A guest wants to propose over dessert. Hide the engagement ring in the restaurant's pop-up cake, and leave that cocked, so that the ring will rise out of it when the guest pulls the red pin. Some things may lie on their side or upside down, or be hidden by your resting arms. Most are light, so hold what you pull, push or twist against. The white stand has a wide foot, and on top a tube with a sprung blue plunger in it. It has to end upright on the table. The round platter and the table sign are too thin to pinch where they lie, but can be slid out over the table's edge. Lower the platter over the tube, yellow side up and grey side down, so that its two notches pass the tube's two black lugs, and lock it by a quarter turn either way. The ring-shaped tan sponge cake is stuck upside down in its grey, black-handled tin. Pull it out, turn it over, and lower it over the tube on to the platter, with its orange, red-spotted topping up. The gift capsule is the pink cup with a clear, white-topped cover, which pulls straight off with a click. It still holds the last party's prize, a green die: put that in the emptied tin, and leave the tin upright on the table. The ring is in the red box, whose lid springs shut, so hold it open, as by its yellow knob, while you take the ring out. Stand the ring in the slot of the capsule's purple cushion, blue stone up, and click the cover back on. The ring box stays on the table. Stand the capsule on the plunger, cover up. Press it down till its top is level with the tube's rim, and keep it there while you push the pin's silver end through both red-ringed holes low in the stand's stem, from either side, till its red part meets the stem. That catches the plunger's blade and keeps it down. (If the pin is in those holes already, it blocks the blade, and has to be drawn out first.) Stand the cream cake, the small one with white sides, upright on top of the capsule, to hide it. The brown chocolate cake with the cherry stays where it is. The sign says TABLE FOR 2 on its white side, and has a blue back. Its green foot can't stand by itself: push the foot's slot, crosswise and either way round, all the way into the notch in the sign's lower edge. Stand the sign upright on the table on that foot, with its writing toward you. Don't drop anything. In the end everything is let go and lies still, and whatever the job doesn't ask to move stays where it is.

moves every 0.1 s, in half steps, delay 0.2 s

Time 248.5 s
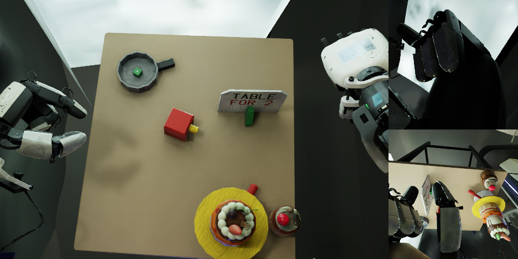C572 R569664322470595496513500401025 L460661307598483510493517598026

hold
hold
hold
hold
hold
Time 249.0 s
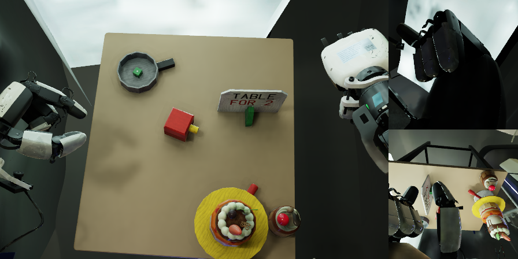C572 R569664322470595496513500401025 L460661307598483510493517598026

hold
hold
hold
hold
hold
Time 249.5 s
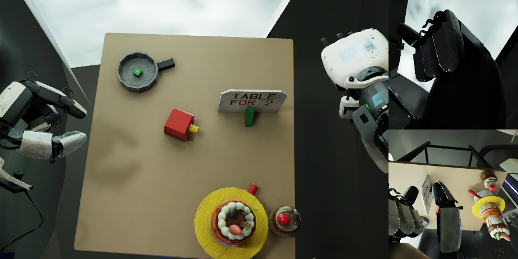C572 R569664322470595496513500401025 L460661307598483510493517598026

done
